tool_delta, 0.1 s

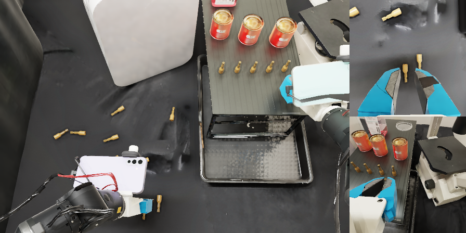R 301 674 392, -6 58 81, 100 1 6, 5. L -71 825 116, 22 96 17, 97 -20 -12, 25. Camera 886, 1 92 40, 100 -2 0

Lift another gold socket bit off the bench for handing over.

R505505500498501500495 L494495502502497499501
